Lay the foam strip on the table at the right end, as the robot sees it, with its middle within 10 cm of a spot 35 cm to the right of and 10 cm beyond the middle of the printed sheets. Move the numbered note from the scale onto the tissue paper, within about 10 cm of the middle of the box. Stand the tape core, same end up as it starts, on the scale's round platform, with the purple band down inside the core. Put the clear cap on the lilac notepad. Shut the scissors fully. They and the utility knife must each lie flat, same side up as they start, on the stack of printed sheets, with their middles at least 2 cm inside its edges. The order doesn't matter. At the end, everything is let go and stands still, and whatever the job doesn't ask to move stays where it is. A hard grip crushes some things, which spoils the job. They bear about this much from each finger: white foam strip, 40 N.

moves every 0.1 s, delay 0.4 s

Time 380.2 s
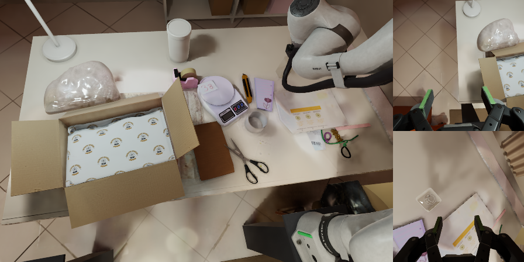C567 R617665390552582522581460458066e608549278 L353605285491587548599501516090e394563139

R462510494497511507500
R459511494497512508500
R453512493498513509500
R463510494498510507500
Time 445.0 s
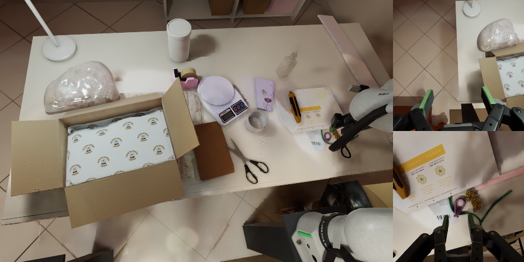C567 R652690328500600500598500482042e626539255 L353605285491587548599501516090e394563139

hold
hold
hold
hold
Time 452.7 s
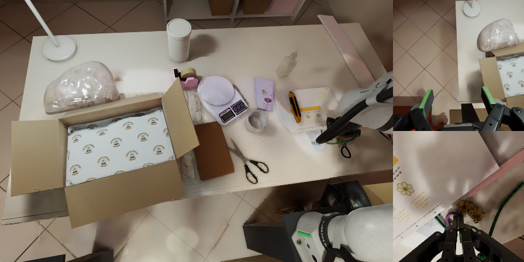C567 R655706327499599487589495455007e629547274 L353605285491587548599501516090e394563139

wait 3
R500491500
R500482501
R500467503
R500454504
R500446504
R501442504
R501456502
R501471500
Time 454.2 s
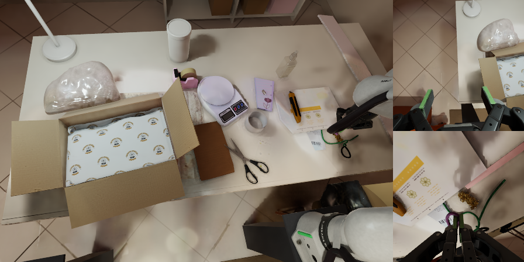C567 R655689330498599490590497456007e627541261 L353605285491587548599501516090e394563139

R500497502
R500498502
hold
hold
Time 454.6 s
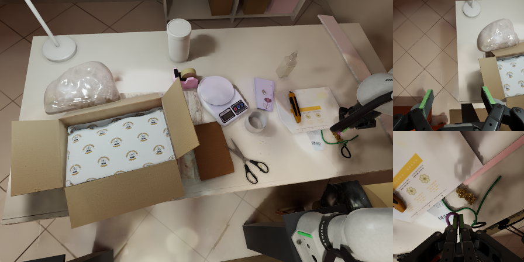C567 R655688329499599487590495456007e627540259 L353605285491587548599501516090e394563139

hold
hold
R486500505500499500493
R472499511500498500493
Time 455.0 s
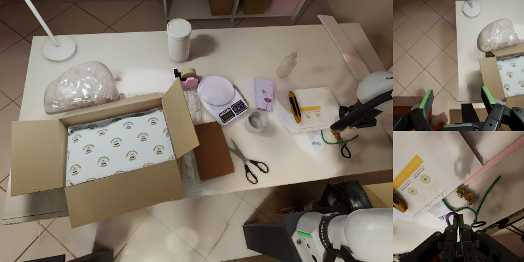C567 R655687329499599487589495456007e626540259 L353605285491587548599501516090e394563139

R469499512
R462499515500497500493
R459499515500496500493
R456500517500496500493
R467500513
R466501513500498501493
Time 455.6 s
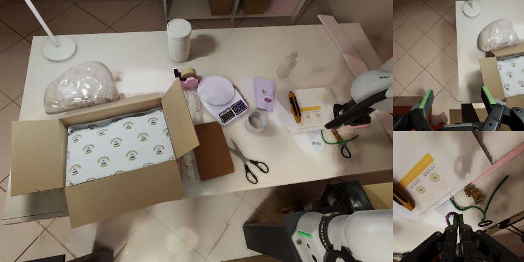C567 R646687333500599487591494458007e625540259 L353605285491587548599501516090e394563139

R464502515500498501493
R458503517500498501493
R466504514
R463506515499498502493
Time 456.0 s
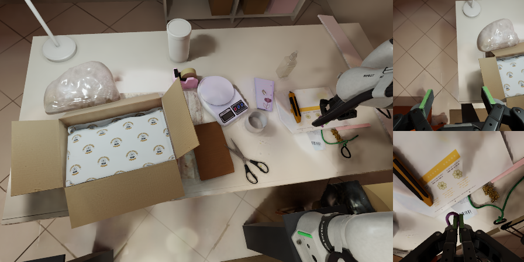C567 R637686337501599487592494462007e622540260 L353605285491587548599501516090e394563139

R462507516499498502493
R456507519499498502493
R464507515499499502493
R461507516498499503493
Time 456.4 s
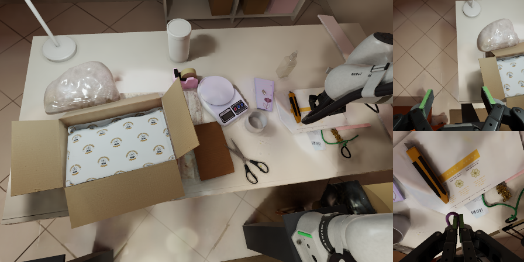C567 R627685340503599488593493465007e620540261 L353605285491587548599501516090e394563139

R459508516498498503493
R454507519498498503493
R463508515
R461508516499499502493
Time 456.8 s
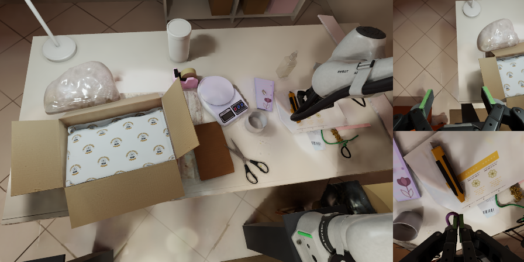C567 R615684345503599488595493468007e617541264 L353605285491587548599501516090e394563139

R459508517499498502493
R453508519498498502493
R462508515498498502493
R461509515498498502493
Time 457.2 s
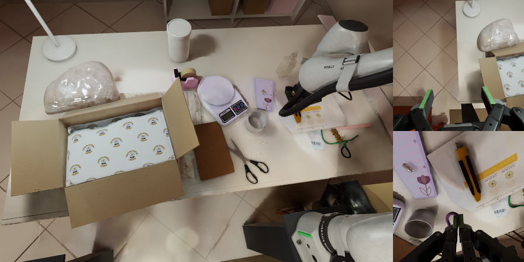C567 R606684349503599488596493471007e615543266 L353605285491587548599501516090e394563139

R460509516498498502493
R454509518498498502493
R462509515498499502493
R461509516498498502493
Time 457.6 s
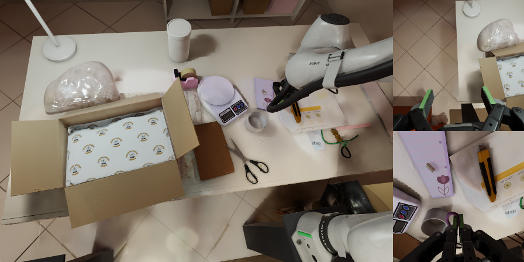C567 R594683353504599488597493475007e612545270 L353605285491587548599501516090e394563139

R459510517498498502493
R454509519498497502494
R462510515498498502493
R461510515498498502493
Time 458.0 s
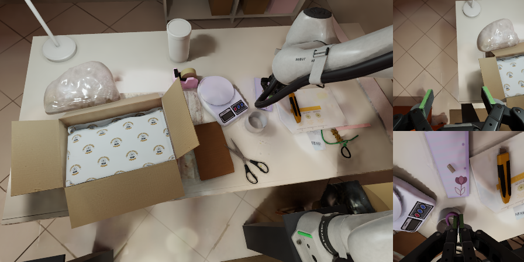C567 R584683357504599488597493477007e609546273 L353605285491587548599501516090e394563139

R459510517498498501493
R454509519498497501494
R462510516499497501494
R461511516499497501494
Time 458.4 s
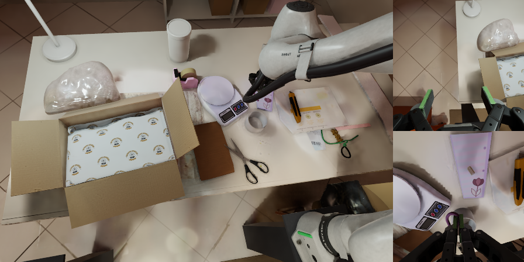C567 R574683361504599488598494480007e606549277 L353605285491587548599501516090e394563139

R460511517498497501494
R455510520498497501494
R464510516498497501494
R462514517499497501494
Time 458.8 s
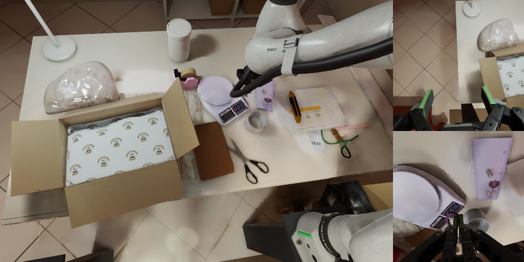C567 R561682365504599489598494484007e602553282 L353605285491587548599501516090e394563139

R461516517499497501494
R459517518498497501494
R463517516498497501494
R472523512
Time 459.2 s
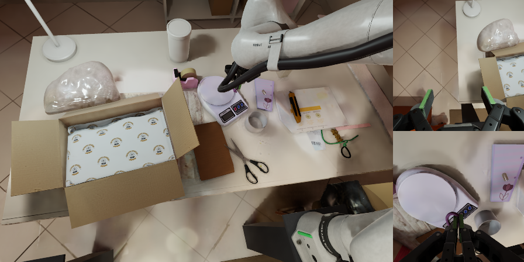C567 R551682370504599489599494487007e598557286 L353605285491587548599501516090e394563139

R482528509
R488530506
R490528505
R490525505
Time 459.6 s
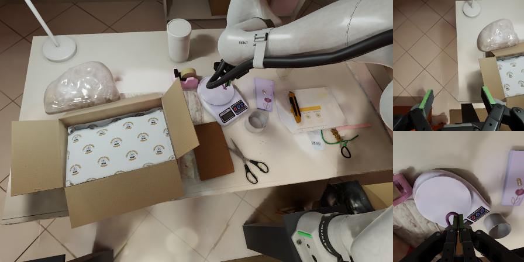C567 R543684373504599489599494490007e595561289 L353605285491587548599501516090e394563139

R490520505
R490519504
R491519504
R491520504
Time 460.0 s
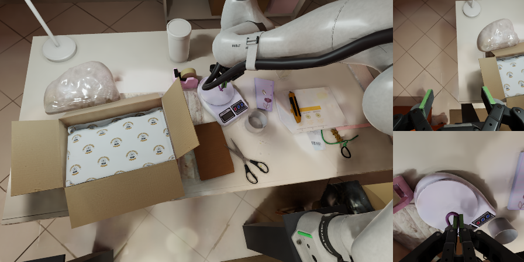C567 R542689373505599487599493490007e593565292 L353605285491587548599501516090e394563139

R491521504
R491519504
R491516504
R491514505
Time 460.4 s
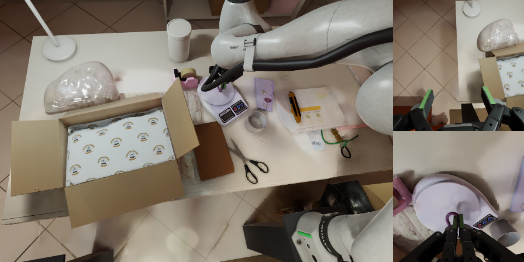C567 R542692373506599486599493490007e592567293 L353605285491587548599501516090e394563139

R491512505
R491512505
R491512504
R492511503
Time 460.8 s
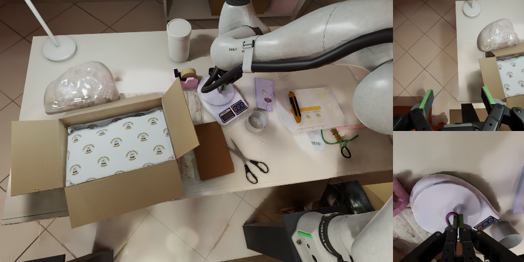C567 R542693373506599486599493490007e592568294 L353605285491587548599501516090e394563139

R494508502
R497504502
hold
hold
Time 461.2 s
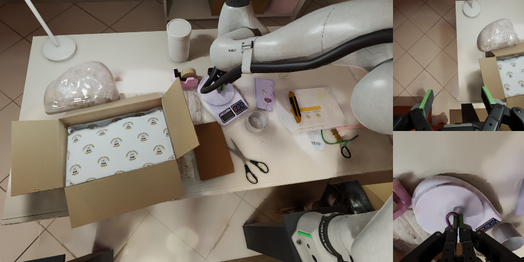C567 R540695374504599487599494490007e591569295 L353605285491587548599501516090e394563139

hold
hold
hold
hold
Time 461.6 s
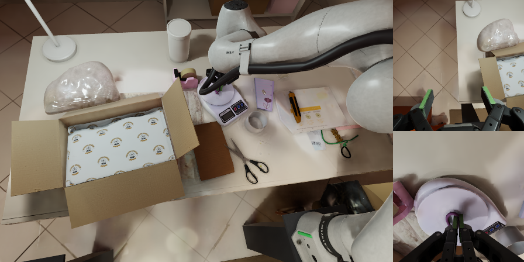C567 R539696375504599487599495490007e591570296 L353605285491587548599501516090e394563139

hold
hold
hold
hold
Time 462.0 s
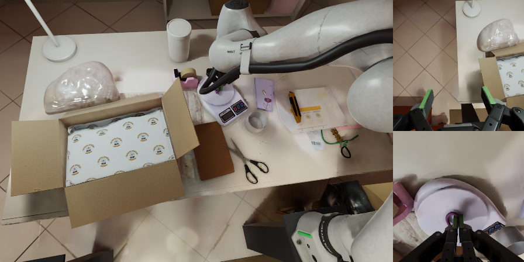C567 R539696375503599487599495490006e591570296 L353605285491587548599501516090e394563139

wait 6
R501500499500500500514
R501500499500500500507
R501500499500500500506
hold
hold
hold
hold
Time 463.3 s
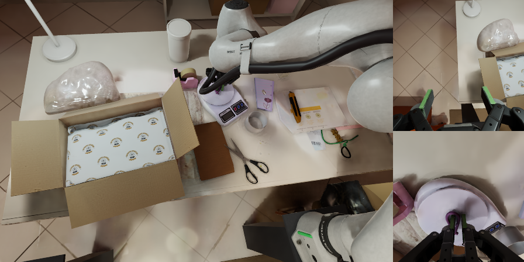C567 R539696375503599487599495490013e592569295 L353605285491587548599501516090e394563139

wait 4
R502486498
R503473497
R513468487501498500500
R522468476501497500500
R527474469501496500500
R531483464502495501540
R533491462503494502540
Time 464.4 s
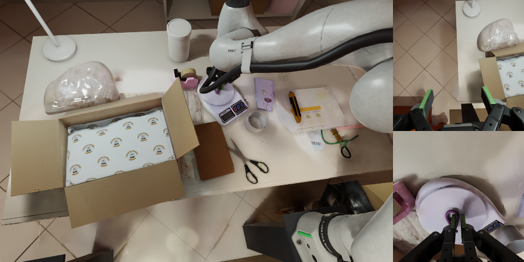C567 R540692375503599489599496489013e593567293 L353605285491587548599501516090e394563139

R534496461503493502540
R535497460503493502540
R535496460504493502540
R533495462504494502540
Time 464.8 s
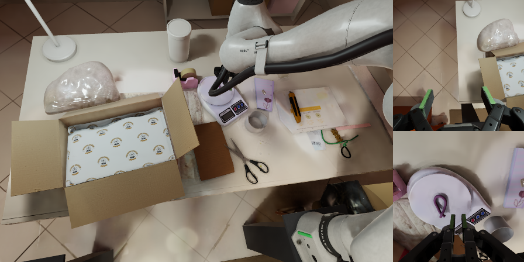C567 R548687367504599490600496492026e597558286 L353605285491587548599501516090e394563139

R533494462504494502537
R531494465504494502528
R527494469504494502518
R522494475503495502509
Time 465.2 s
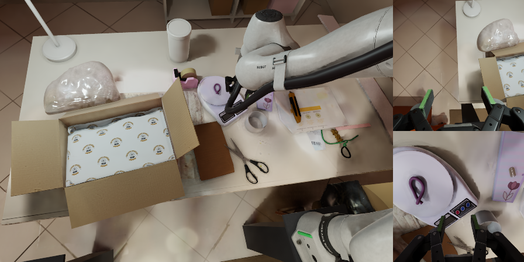C567 R560688355503600494600497498068e603550277 L353605285491587548599501516090e394563139

R517494479503496502500
R513494484502496502500
R509495488502497503500
R507495491502497503500
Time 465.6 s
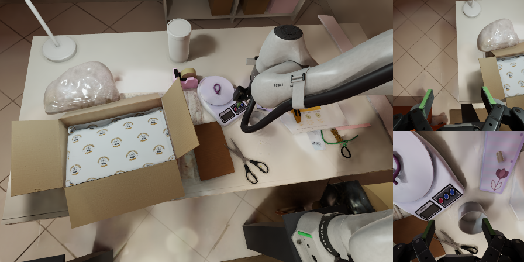C567 R569688346502600497600498502091e606545270 L353605285491587548599501516090e394563139

R505495493502497502500
R504495494501497502500
R503495495501498502500
R503495496501498502500
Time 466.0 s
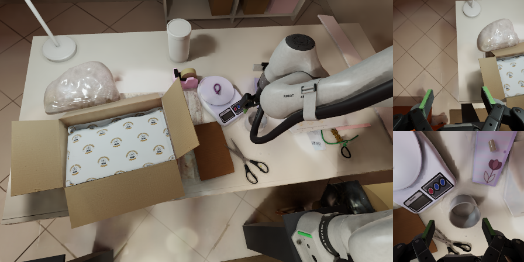C567 R572687342502600498600498504091e608543266 L353605285491587548599501516090e394563139

R502496498
R500496500
R498496502
R497495503
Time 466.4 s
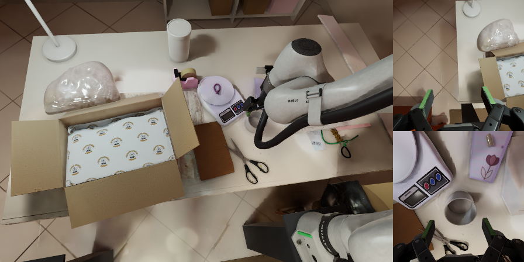C567 R575687340501600499600499506091e609542263 L353605285491587548599501516090e394563139

R496495503
R497496503
R498498502
R499499502
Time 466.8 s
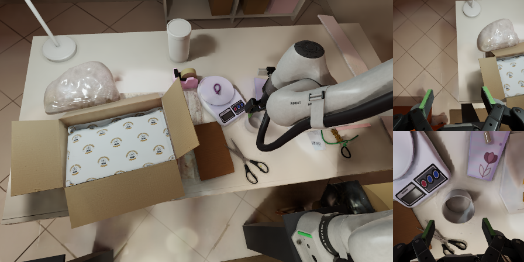C567 R575687339501600499600499506091e609542262 L353605285491587548599501516090e394563139

hold
hold
hold
R501512500
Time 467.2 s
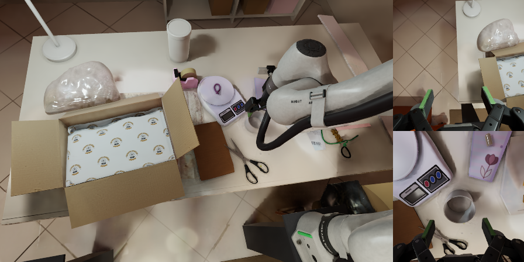C567 R575686340500600500600500507091e610541262 L353605285491587548599501516090e394563139

R502521500
R503525499
R503529499
R503528500
R503526501
R503523502
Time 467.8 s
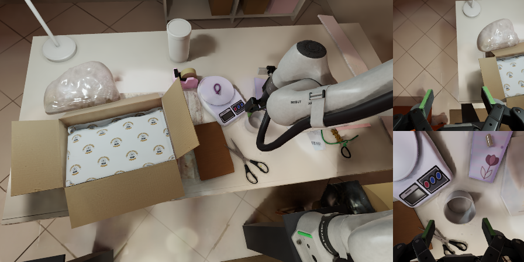C567 R575688339499600500600501507091e609542263 L353605285491587548599501516090e394563139

R503520502
R504516503
R504515503
R504515504
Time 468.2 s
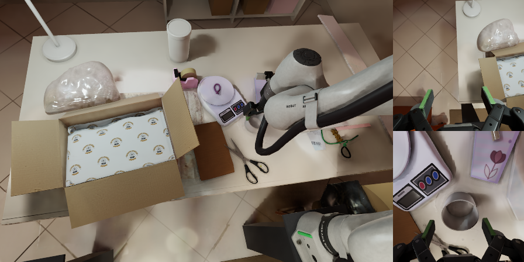C567 R575694339498600500600502507091e608544268 L353605285491587548599501516090e394563139

R504515504
R503515504
R503512504
R502510504
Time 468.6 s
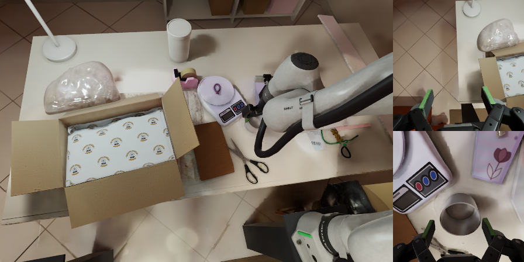C567 R575697339498600499600502507091e608545270 L353605285491587548599501516090e394563139

R502508504
R502507504
R502507504
R502507504
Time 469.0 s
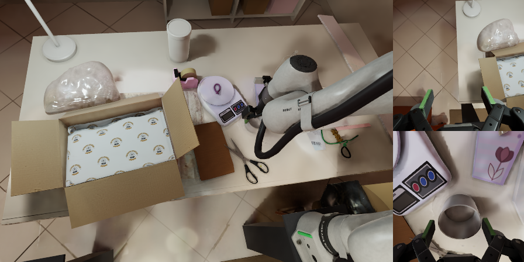C567 R575699338498600499600502507091e607546272 L353605285491587548599501516090e394563139

R501506504
R500505503
R498503501
R498501500
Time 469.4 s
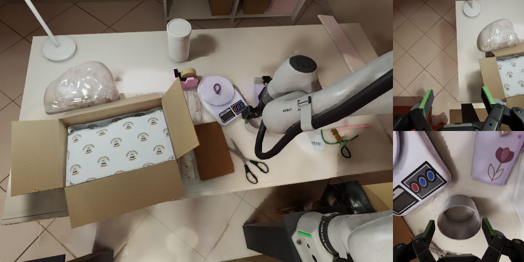C567 R576700339499600500600501508091e607546273 L353605285491587548599501516090e394563139

hold
hold
hold
R501498500
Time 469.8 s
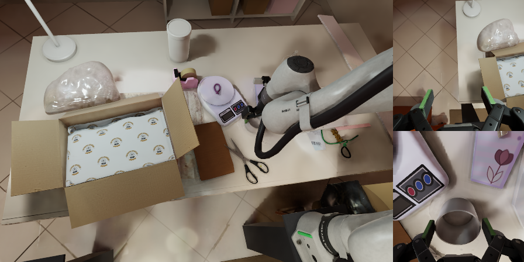C567 R576701340500600499600500507091e607547274 L353605285491587548599501516090e394563139

hold
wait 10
R501500498
R501500498
R501500498
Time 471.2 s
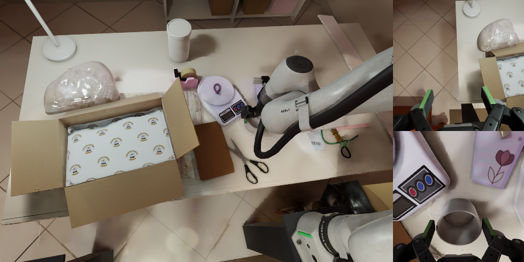C567 R575701340500600500600500507091e607547274 L353605285491587548599501516090e394563139

R501500498500500500460
R501500498500500500460
R501500498500500500460
R501500498500500500460
R500501499500500500460
R500500500500500500460
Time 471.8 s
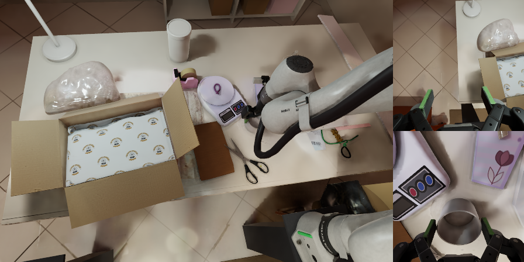C567 R576701340500600500600500507080e607547274 L353605285491587548599501516090e394563139

hold
hold
hold
hold
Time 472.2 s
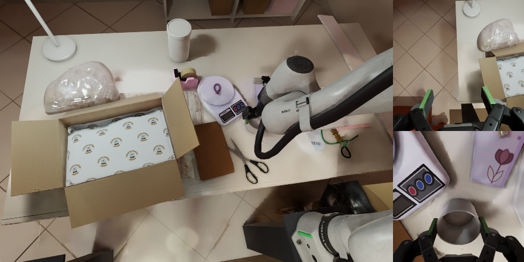C567 R576701340500600500600500507080e607546272 L353605285491587548599501516090e394563139

R500489500
R500478500
R500460500
R500446498
R500442496
R500444495
R500462494
R500480494
R500494494
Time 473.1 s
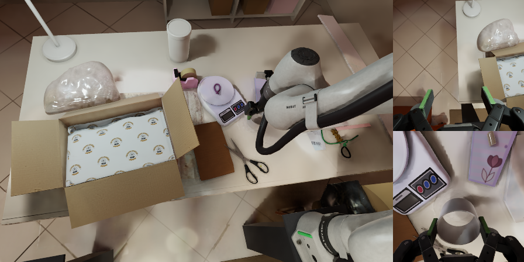C567 R576687341501600501600499506080e609542263 L353605285491587548599501516090e394563139

R499501494497499501490
R498502496497499501490
R498501497497499502490
R498500499
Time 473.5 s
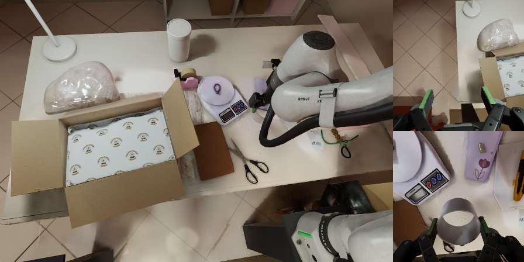C567 R576679341501600502600499506080e611540256 L353605285491587548599501516090e394563139

hold
R498499501
R498499502
R498499502
